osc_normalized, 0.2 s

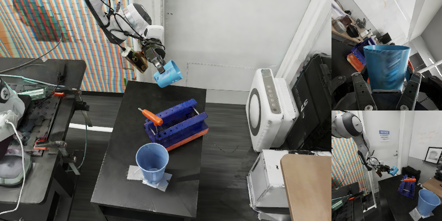R 546 177 109, 43 -90 2, -46 -20 87, 69. Camera 602 -501 821, -5 59 -80, 100 9 0

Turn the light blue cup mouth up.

[0.005, 0.001, -0.068, 0.219, -0.484, 0.008, 0.36]
